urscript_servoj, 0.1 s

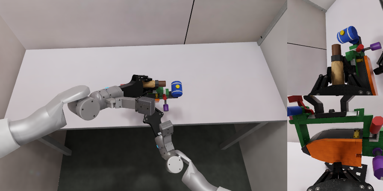R joints 14 23 -57 -86 22 -23 -29, 500 -17 112, 92 37 14, 37 -93 0, 0. L joints -98 46 105 -107 -33 15 -9, 513 -19 265, 54 -70 -46, -65 -1 -76, 25. Camera 147 -7 867, 47 1 -88, 0 -100 -1
servoj([0.2474, 0.4049, -0.9925, -1.5013, 0.3798, -0.4092, -0.5050]) # right
rq_move(255) # right
servoj([-1.7021, 0.8111, 1.8356, -1.8667, -0.5730, 0.2625, -0.1594]) # left
rq_move(166) # left

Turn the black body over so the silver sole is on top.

servoj([0.2870, 0.3549, -0.9901, -1.3816, 0.3747, -0.4855, -0.4734]) # right
rq_move(255) # left
